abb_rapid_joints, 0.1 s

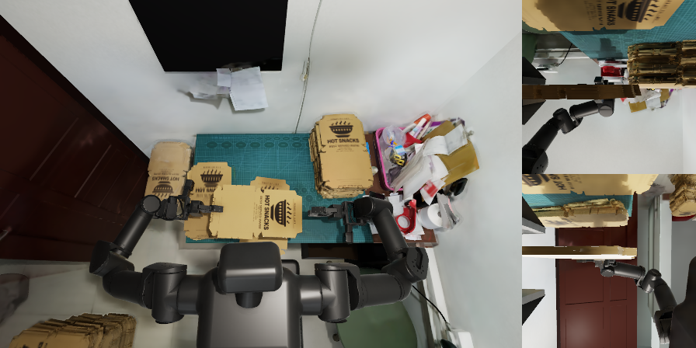R joints -8 -64 21 -88 86 -72 -65, 290 -246 189, 4 100 5, 0 -5 100, 57. L joints -15 61 -29 -95 114 70 -35, 301 148 192, -5 -100 -3, 0 -3 100, 12. Camera 65 -36 1237, 36 1 -93, 0 -100 -1
T_ROB_R: MoveAbsJ [-7.9,-64.2,20.9,-87.5,86.4,-71.8,-65.3], vmax, fine, tool0;
T_ROB_R: g_MoveTo 56.6;
T_ROB_L: MoveAbsJ [-14.7,61.1,-28.5,-95.1,114.0,69.5,-34.8], vmax, fine, tool0;
T_ROB_L: g_MoveTo 11.8;

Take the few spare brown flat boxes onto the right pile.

T_ROB_R: MoveAbsJ [-8.1,-64.5,21.5,-87.5,86.1,-71.3,-65.4], vmax, fine, tool0;
T_ROB_R: g_MoveTo 55.8;
T_ROB_L: MoveAbsJ [-14.6,61.1,-28.3,-95.3,114.6,69.5,-35.4], vmax, fine, tool0;
T_ROB_L: g_MoveTo 0.0;
